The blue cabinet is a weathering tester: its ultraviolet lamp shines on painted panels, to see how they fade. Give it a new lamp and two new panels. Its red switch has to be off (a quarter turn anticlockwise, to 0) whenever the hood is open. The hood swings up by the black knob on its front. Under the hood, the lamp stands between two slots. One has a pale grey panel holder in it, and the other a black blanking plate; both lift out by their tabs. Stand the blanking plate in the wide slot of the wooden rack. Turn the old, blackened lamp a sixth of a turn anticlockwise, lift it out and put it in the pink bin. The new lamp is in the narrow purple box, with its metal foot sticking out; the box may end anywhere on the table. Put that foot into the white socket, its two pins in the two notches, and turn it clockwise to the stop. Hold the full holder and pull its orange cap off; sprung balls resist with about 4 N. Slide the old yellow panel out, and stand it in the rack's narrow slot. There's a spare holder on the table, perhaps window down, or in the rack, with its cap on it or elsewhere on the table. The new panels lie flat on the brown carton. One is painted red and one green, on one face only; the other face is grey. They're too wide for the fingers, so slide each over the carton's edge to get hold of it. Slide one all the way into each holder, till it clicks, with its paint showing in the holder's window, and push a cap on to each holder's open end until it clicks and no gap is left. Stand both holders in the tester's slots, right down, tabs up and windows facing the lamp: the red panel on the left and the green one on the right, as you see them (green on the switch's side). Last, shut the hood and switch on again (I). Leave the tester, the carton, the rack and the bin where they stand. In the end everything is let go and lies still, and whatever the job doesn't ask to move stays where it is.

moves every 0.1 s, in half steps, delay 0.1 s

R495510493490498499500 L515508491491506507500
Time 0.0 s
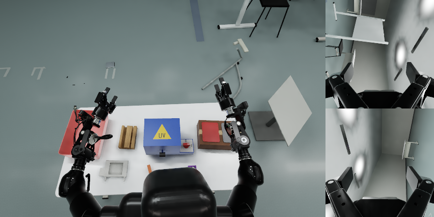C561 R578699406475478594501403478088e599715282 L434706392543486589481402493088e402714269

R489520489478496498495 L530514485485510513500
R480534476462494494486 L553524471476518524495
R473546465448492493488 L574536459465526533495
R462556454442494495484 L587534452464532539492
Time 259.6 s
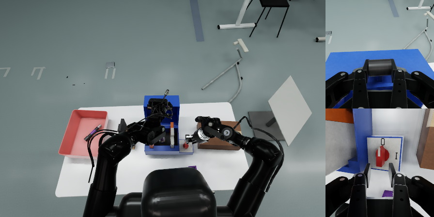C561 R540761339470595506405470499033e597669294 L497726388510561579600495491037e458655294

hold
hold
L502498500500500500506
hold
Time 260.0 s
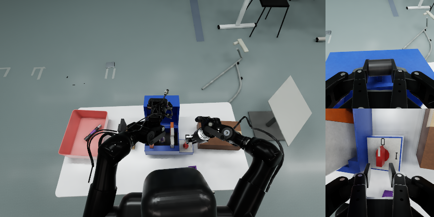C561 R540761339470595506405470499033e597669294 L497726388510561579599495491037e457655294

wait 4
L503494484498500500500
L503488470494498499500
L504486458490500499500
L505486452490502499500
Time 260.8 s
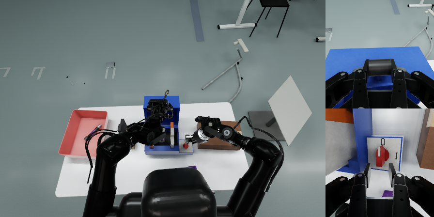C561 R540761339470595506405470499033e597669294 L497725384509563577600495493037e457652292

L504488438486502499500
L503490428484500498500
L504496420482500498500
L504502418482502498500
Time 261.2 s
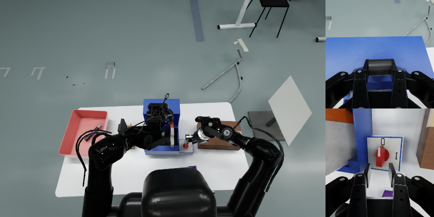C561 R540761339470595506405470499033e597669294 L497724371509571570600493494037e454644288

L504510418482502500500
L504516418482502500500e503466470
L504522420482502500500e511470471
L503528424484502500500
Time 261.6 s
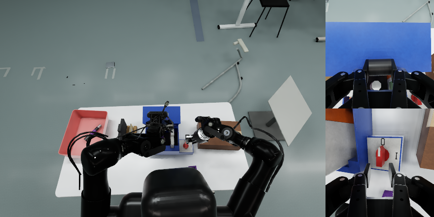C561 R540761339470595506405470499033e597669294 L498727354510580560600492495037e452638284

L503536428484502500500
L503542426482502498500
L503550430482502498500e515496493
L502554434480502500500e522500496
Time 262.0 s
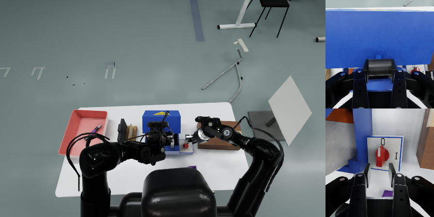C561 R540761339470595506405470499033e597669294 L498734339510586550600491495037e453636282

L503558444482502500500
L503564444482500500500
L503572450482500500500
L502574456482502500500
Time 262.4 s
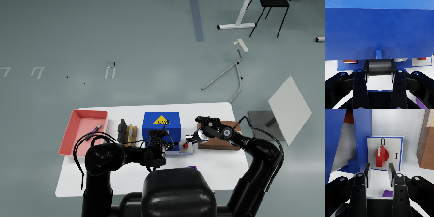C561 R540761339470595506405470499033e597669294 L498746327510592538600491497037e456639283

L501576464482502498500
L503576472482500498500
L502566482484500498500
L501554488488500499500
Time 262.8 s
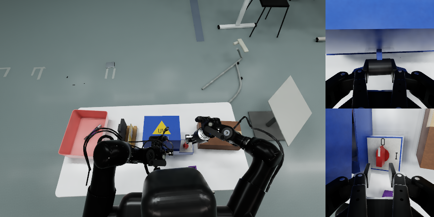C561 R540761339470595506405470499033e597669294 L498761320510596526600491497037e458647289

L501546494490500499500e489544527
L502542496492500499500e486544525
L502524498
L502508500
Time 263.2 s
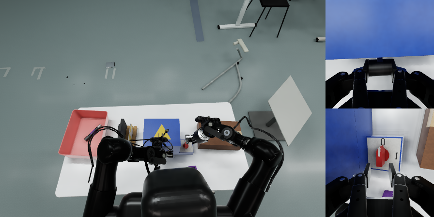C561 R540761339470595506405470499033e597669294 L498769319510598520600491497037e457654293

L500500500
L500500500
hold
hold
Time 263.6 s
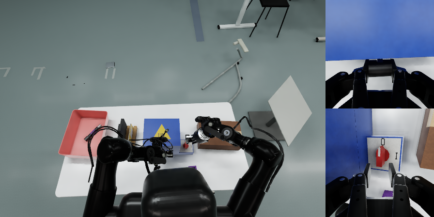C561 R540761339470595506405470499033e597669294 L498770319510598519599490498037e457655294

hold
R496512502 L500500500500500500518
R492524501 L500500500500500500518
R492536501 L498500500500500500512
R490540501e474508518
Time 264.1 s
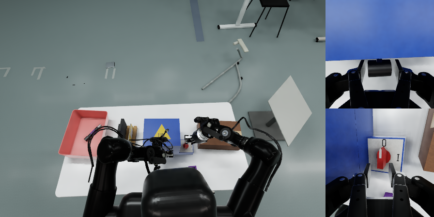C561 R539764339470595507405470499033e595670295 L498769319511598519599490497053e457654293

R490542501e470506517 L496482496
R492540503 L493462489
R492538503 L493452489
R492536499 L493450491
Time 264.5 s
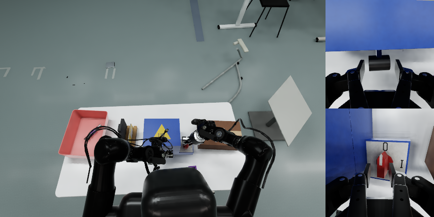C561 R536771340470595507405470499033e591673298 L498765317511598519599490497054e456651292

R498520500 L496470496
R502508498 L498490500
R504504500498500500481
R504504500498500500481
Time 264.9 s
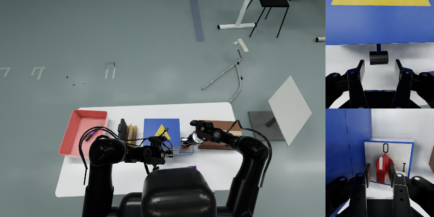C561 R535774340470595506405470499030e590675299 L498760316511598519599489497054e454647290

R502504500500500500488
hold
hold
hold
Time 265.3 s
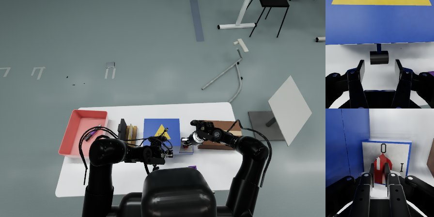C561 R536775340470595506405470498019e590675299 L497760316511598519599490497054e454647290

R498500500500500500506
R498500500
R496502500
R496502498
R498500500
R498500500
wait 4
R496500500496510502500
R496502498494518503500
R496502498490532503500
R496500498485546505500
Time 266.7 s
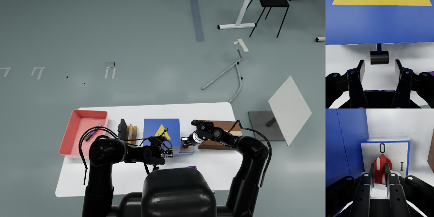C561 R536775340471595506405470509019e589675299 L497760316511598519599490497054e454647290

R496500498484550504500e490486503
R496500498482554504500e485482505
R496500498482552502500
R496500498484552502500
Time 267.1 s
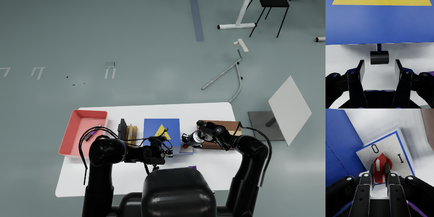C561 R537775339470595505417472549019e588673299 L497760316511598519599490497054e454647290

R496500500484552504500
R496500500482554504500e488488503
R496500500482554504500e484484504
R496500500484552502500
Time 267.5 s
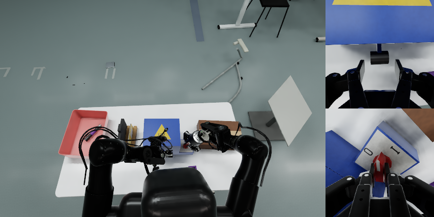C561 R538776338470595504445479581018e588672299 L497760316510598519599490497054e454647290

R496500500484552502500
R496498500484552504500
R498498500484552504500
R498500502485550505506e496496502
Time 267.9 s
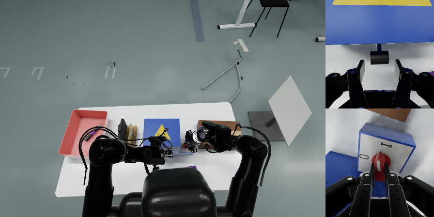C561 R538776336471595504481490598017e587672300 L497760316510598519599490497054e454647290

R498500502490536503500e492492501
R502500500492522499500
R500500500496510500500
hold
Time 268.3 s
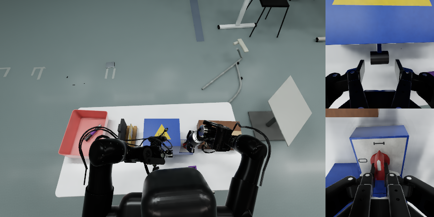C561 R537776336470595504504497600016e587672300 L497760316510598519599490497054e454647290

hold
hold
R500500502500502500517
R500500500500502500517
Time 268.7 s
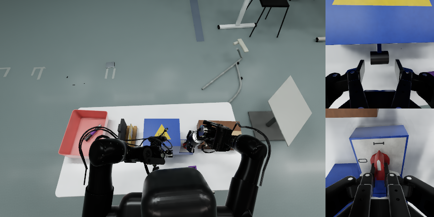C561 R537776336470595504505497600019e587672300 L497760316510598519599490497054e454647290

R500500500500500500511
hold
hold
hold
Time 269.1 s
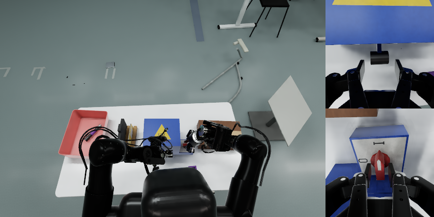C561 R537776336470595504506497600032e587671299 L497760316510598519599490497054e454647290

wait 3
R506484499
R512466497
R520440500
R526426498
R524436502
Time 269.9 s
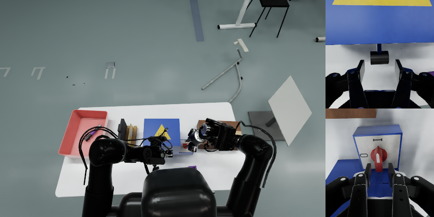C561 R540767335470595503505498600032e589667297 L497760316510598519599490497054e454647290

R520450502
R510474499e501474490
R504492500e494484497
hold
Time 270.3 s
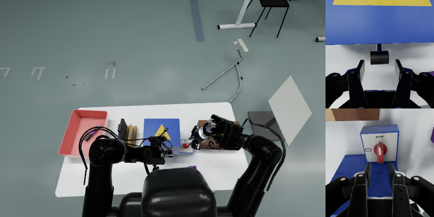C561 R543759335470595504506497600032e592660294 L497760316510598519599490497054e454647290

hold
hold
hold
hold
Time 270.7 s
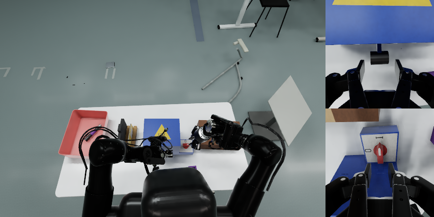C561 R543759335470595504506497600032e592660294 L497760316510598519599490497054e454647290

hold
hold
hold
hold
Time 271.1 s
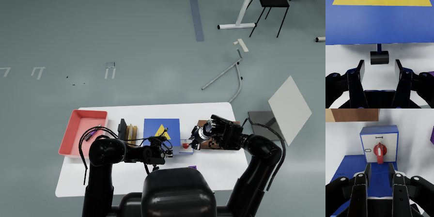C561 R543759335470595504506497600032e592660294 L497760316510598519599490497054e454647290

hold
hold
hold
hold
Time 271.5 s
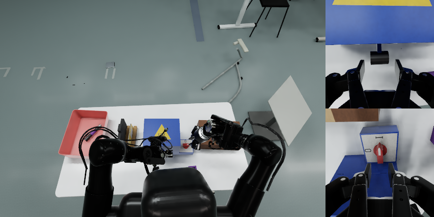C561 R543759335470595504506497600032e592660294 L497760316510598519599490497054e454647290

done
